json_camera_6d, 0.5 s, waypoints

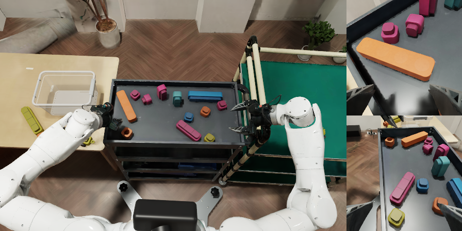R 245 17 1007, -79 11 60, 20 -89 41, 75. L -268 -2 1131, 31 -14 94, 77 62 -16, 64. Camera 1199, 3 -45 -89
{"right": {"position": [0.245, 0.017, 1.007], "rotation": [-0.581, -0.447, -0.681, 0.197, -0.888, 0.415], "gripper": 0.075}, "left": {"position": [-0.268, -0.002, 1.131], "rotation": [0.559, -0.774, -0.298, 0.769, 0.618, -0.163], "gripper": 0.064}}

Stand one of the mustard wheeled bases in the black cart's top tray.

{"right": {"position": [0.245, 0.017, 1.007], "rotation": [-0.581, -0.447, -0.681, 0.198, -0.888, 0.414], "gripper": 0.075}, "left": {"position": [-0.302, 0.003, 1.115], "rotation": [0.836, -0.284, -0.469, 0.329, 0.944, 0.016], "gripper": 0.064}}
